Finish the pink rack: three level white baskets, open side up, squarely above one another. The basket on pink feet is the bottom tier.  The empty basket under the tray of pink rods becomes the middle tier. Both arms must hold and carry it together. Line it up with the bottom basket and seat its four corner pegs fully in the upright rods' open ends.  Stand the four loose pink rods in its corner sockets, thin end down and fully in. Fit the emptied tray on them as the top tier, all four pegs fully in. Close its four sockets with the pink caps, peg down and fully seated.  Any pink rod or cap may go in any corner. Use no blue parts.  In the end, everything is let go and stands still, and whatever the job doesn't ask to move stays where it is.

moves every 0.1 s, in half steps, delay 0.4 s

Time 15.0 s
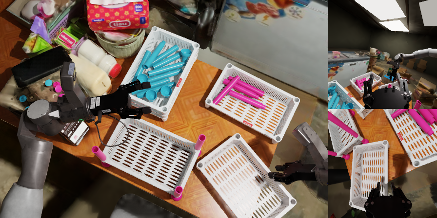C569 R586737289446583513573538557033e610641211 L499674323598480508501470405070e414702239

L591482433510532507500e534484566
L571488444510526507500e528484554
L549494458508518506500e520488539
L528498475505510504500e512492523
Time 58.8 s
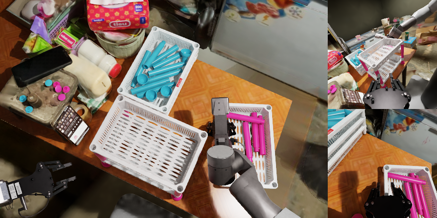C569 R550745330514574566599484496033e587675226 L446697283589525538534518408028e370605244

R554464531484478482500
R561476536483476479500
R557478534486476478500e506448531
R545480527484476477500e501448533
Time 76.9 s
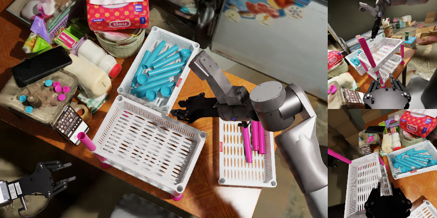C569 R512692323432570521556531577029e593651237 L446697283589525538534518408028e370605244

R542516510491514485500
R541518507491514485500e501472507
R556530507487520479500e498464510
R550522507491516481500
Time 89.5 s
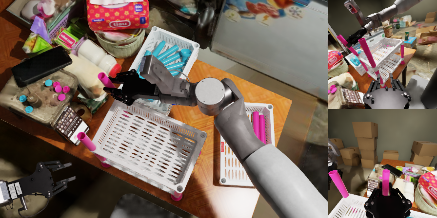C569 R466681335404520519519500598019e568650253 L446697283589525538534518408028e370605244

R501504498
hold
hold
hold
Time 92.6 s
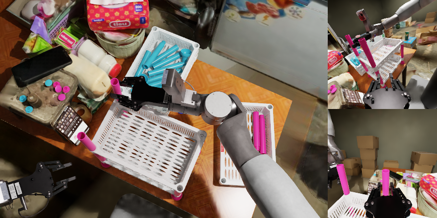C569 R471683333402500518518500598029e568660250 L446697283589525538534518408028e370605244

R559516509480522476500
R561514510480524476500
R561514512481524478500e540478474
R561516510479522478500e532482477
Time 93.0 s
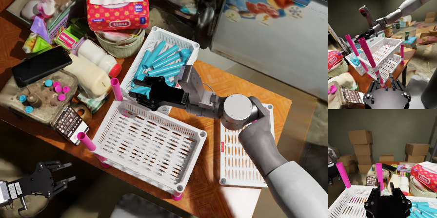C569 R484685334405513529530507595029e580655245 L446697283589525538534518408028e370605244

R561514512481524478500
R561512512482524477500
R560516507482524477500
R563516506482524477500
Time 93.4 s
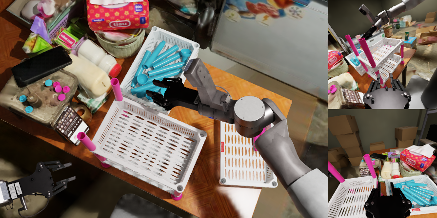C569 R495689337415534540547515587029e589648241 L446697283589525538534518408028e370605244

R565522503481524478500
R565522503482524477500
R565526501482524477500
R564526498482524477500
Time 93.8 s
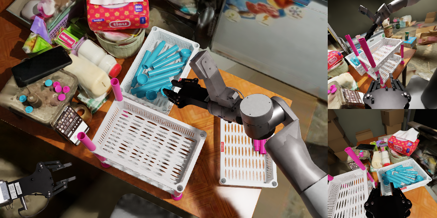C569 R508693339430553548564517575029e593644238 L446697283589525538534518408028e370605244

R568532495483524475500e501504498
R567532493485522476500e500510500
R534518493491514490500
R535520491490514487500
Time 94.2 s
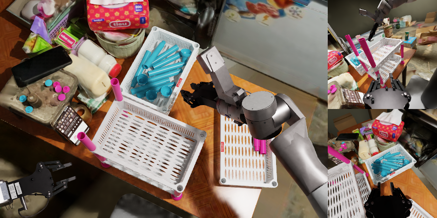C569 R521699339449570550579514560029e595640238 L446697283589525538534518408028e370605244

R551530488487520481500
R539524491490514487500
R540524489490514487500
R554532487487520479500
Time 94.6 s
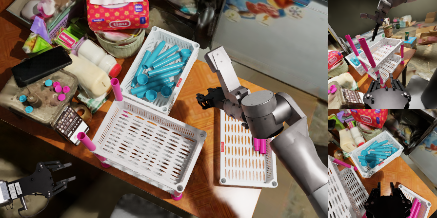C569 R532704338467581549588507547029e594641238 L446697283589525538534518408028e370605244

R540526489491514485500
R537526490490514487500e493486510
R557534486487520481500e489482515
R548524491490514483500
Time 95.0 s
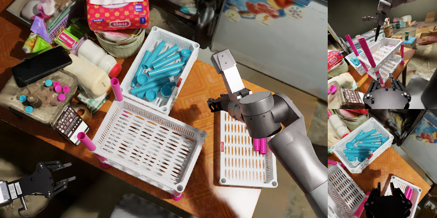C569 R542710336484587546593499536029e594641238 L446697283589525538534518408028e370605244

R543524491490514483500
R556532488487520479500
R542528490489514484500
R541530487489514484500e481486518
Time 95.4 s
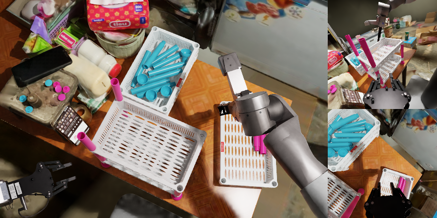C569 R552716334499592540596490525029e592640240 L446697283589525538534518408028e370605244

R555534485487520479500e474484524
R548524491490516483500
R545522492491514485500
R549526489490516483500
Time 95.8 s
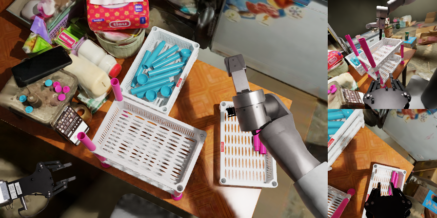C569 R561721332514593533597480515029e589641243 L446697283589525538534518408028e370605244

R543530486489516484500
R526530490491510490500e473504516
R521530492494508493500e478504514
R519524496497506492500
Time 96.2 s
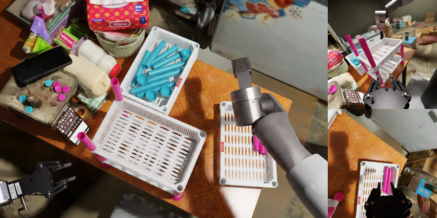C569 R571726330529593524595469505029e584640247 L446697283589525538534518408028e370605244

R515520496496504494500
R509520495495502496500
R509516495497502497500
R509514495497504497500
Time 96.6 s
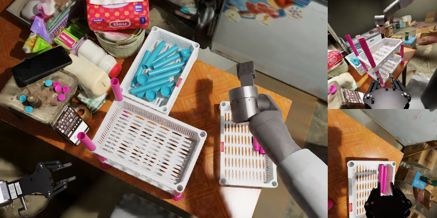C569 R576731329537591517593462499029e580641250 L446697283589525538534518408028e370605244

R509516495
R509516495497504497500
R506512496
R502506496
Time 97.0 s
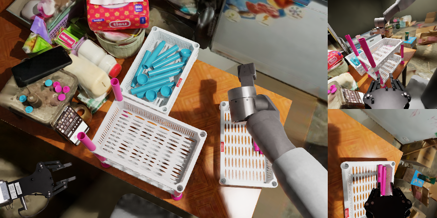C569 R578734328540590515591460498029e577643251 L446697283589525538534518408028e370605244

R500502496
R500502496
hold
hold
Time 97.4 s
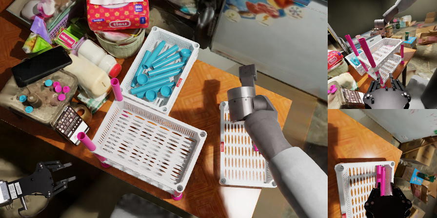C569 R580736328542590513591458496029e576645251 L446697283589525538534518408028e370605244

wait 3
R503522499499500502500
R503544499500502504500
R502556496499504506500
R496556498499504506500
R498544499
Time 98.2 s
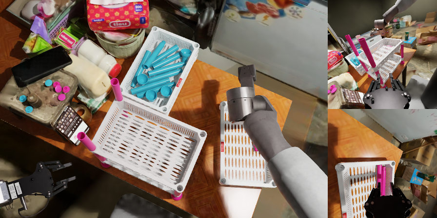C569 R580737328542590513591458497029e575645251 L446697283589525538534518408028e370605244

R498532499
R497520501
R499514502
R493510501
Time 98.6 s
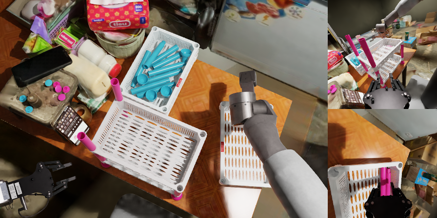C569 R580747327539591512592462495029e573650251 L446697283589525538534518408028e370605244

R487508499
R482510496499500508500
R477510497500500515500
R479512497500500529500
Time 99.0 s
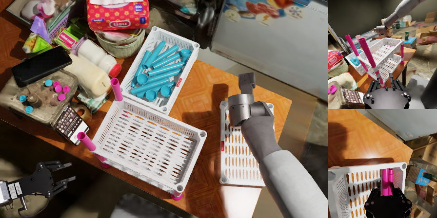C569 R581750328539591512592461494029e571652252 L446697283589525538534518408028e370605244

R485516495502500540500
R503508497501502533500
R503506497501502527500
R508504497501500513487
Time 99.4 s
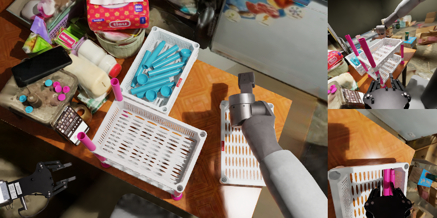C569 R578751328533594512594468495030e571652251 L446697283589525538534518408028e370605244

R512502497500500504487
R510502498498500499476
R507500499500502500481
R502500501501500498482
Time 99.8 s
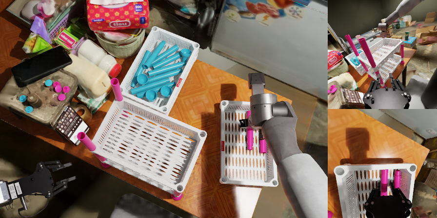C569 R576752328512598513599489494027e577651249 L446697283589525538534518408028e370605244

R497500501500500500482
hold
R499470502
R497440501
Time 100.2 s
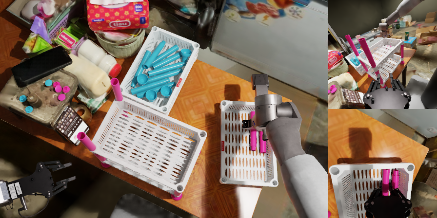C569 R578753328511599513599490494019e577651249 L446697283589525538534518408028e370605244

R501418507
R501416507
R499448506
R499478506e504480502
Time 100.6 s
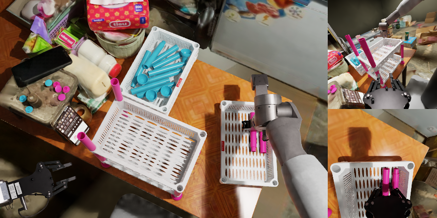C569 R578750327511599512599489494019e579649248 L446697283589525538534518408028e370605244

R499496502e498488504
R503496503
R498496505
R496496505
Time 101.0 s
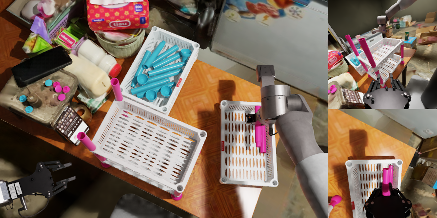C569 R578738327511599513599490494019e583643247 L446697283589525538534518408028e370605244

R498496505
R498498504
R498498504
R498498504
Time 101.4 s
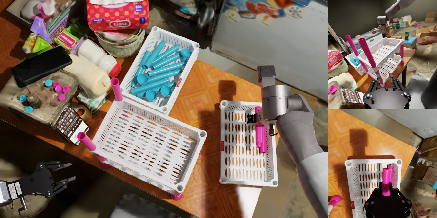C569 R578738327511599512599490494019e583641247 L446697283589525538534518408028e370605244

R498498504
R498498504
R498498504
R498498504
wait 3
R488484497509496504490
R476470494519490506490
R468454488526486511490
R461444485529484513490
R457440483531484514490
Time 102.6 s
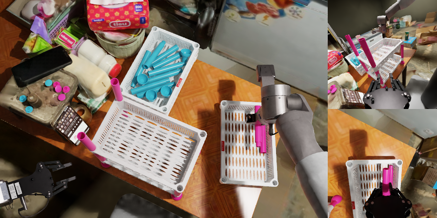C569 R577738328510598514599490494019e585641246 L446697283589525538534518408028e370605244

R455440482531484514490
R455442484531484514490
R455442484531482514490
R455442482531482514490
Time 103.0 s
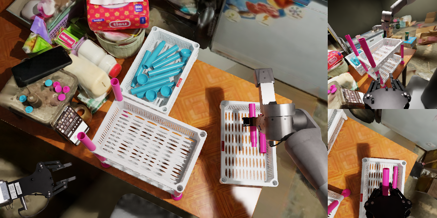C569 R570729326502594533600497503019e596636236 L446697283589525538534518408028e370605244

R458440481531484514490
R457442483531484514490
R457442483533484515490e523518438
R458444481531484514490e520522441
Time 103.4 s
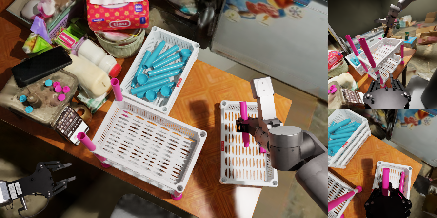C569 R561718324488584553599504516019e605634223 L446697283589525538534518408028e370605244

R457446479531486514490
R455446482531486514490
R456448480529484513490
R458448481529484513490
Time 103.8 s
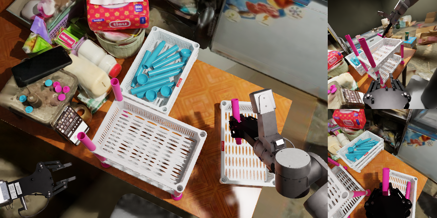C569 R552705321473568568595508530019e610635212 L446697283589525538534518408028e370605244

R458448481531484514490
R458448481529484513490
R459452479529484513490
R458450481529484513490e500526485
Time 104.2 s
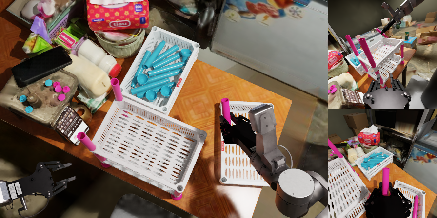C569 R542693319459547578590508542019e613638204 L446697283589525538534518408028e370605244

R458452481529484513490e498528490
R471472487521490512490
R484502493510494507490
R489512495507496503490
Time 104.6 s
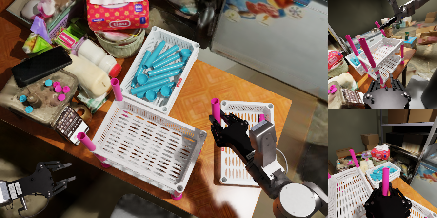C569 R533681315446525580584505555019e613641200 L446697283589525538534518408028e370605244

R489512495507496503490
R487512494507496503490
R491512496505496502490
R495508498
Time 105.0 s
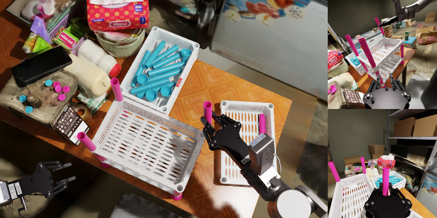C569 R528676313439510579579502561019e613645199 L446697283589525538534518408028e370605244

R500504500
hold
hold
R500506496
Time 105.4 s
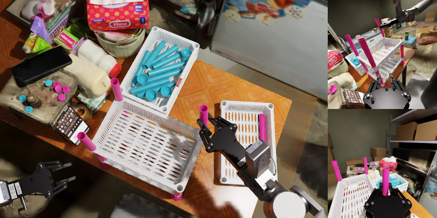C569 R526678313437505577577500563019e612647201 L446697283589525538534518408027e370605244

R501510494497500501490
R501512494
R502512496
R503512499
R503512499
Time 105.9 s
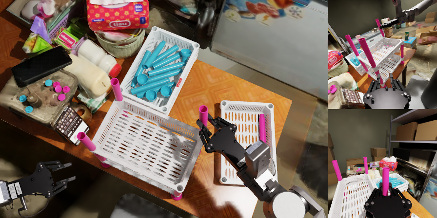C569 R526679312437505577577500564019e612647201 L446697283589525538534518408027e370605244

R500510500
R499508502
R498506504
R496504505
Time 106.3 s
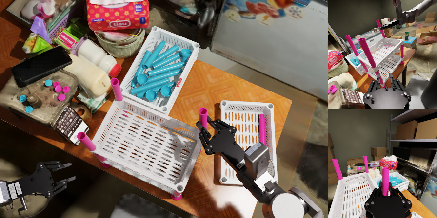C569 R526681312437505577577501563019e612647201 L446697283589525538534518408027e370605244

R497504503
R499506502
R501508498
R502508496
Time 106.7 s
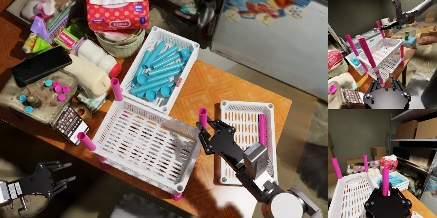C569 R525682312437505577577501563019e612648201 L446697283589525538534518408027e370605244

R501506498
hold
hold
hold
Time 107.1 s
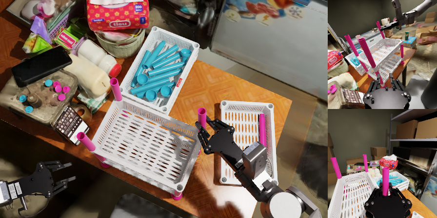C569 R525683312437505577577501563019e611648202 L446697283589525538534518408027e370605244

hold
R504502495505500504490
R509502491511500509490
R506508492508502508490
R505512494508502508490
R506506492511500509490
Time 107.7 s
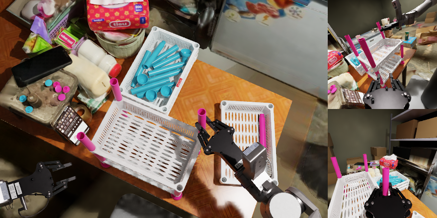C569 R525683312437504577577501563019e611649202 L446697283589525538534518408027e370605244

R509512491511500509490
R506510492511500509490
R502508496504500506514
R500506500499500502512
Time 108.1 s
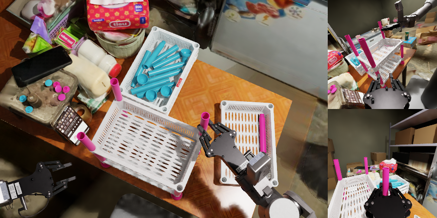C569 R527683311437494577578500563019e611652201 L446697283589525538534518408027e370605244

R500502500500500500510
hold
hold
hold
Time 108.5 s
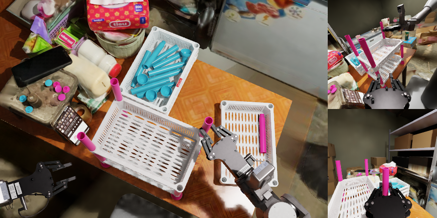C569 R528684309438486577578501563024e610655202 L446697283589525538534518408027e370605244

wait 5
R511494485
R524488471
R534494469503492488500
R538504473505484478500
R540514489507482470500
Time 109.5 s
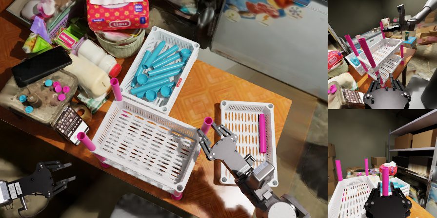C569 R528684309437486577577501563029e610654201 L446697283589525538534518408027e370605244

R535522500508482467500
R529522504508480467500
R529522504508480467500
R525520502510480467495
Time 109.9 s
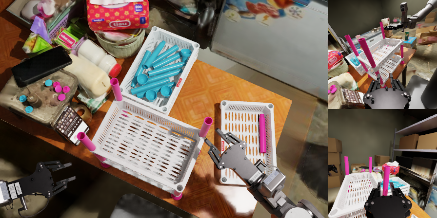C569 R533684303430491571571492570029e612651196 L446697283589525538534518408027e370605244

R524520504510480467495
R524520504508478467495
R524520504508478467500e498498519
R524518504509478469500e496498518
